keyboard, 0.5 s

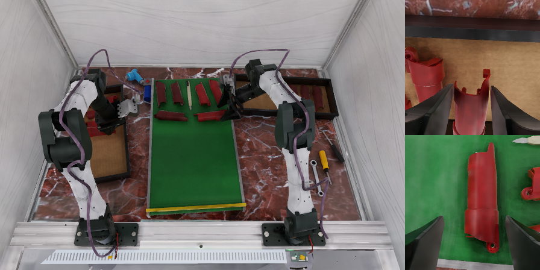R 84 869 623, -86 48 -15, -14 6 99, 64. L -337 891 558, 21 98 3, 21 -1 -98, 36. Camera 952, 1 86 51, 100 -1 0

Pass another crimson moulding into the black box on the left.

R> f18 s1 L> f22 x20
